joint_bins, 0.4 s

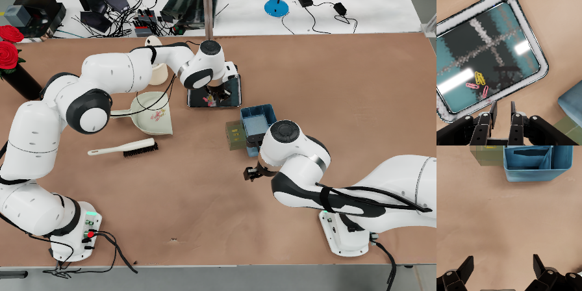R joints 39 -32 33 -161 24 131 42, 113 -196 186, 0 -1 -100, 19 -98 1, 88. L joints -35 49 -20 -79 20 130 -31, 516 -38 89, 8 -6 -100, -47 -88 2, 24. Camera -192 -29 1141, 41 -1 -91, -2 -100 0

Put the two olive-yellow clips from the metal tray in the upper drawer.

128 128 128 128 128 128 128 255 123 156 139 174 119 101 104 71
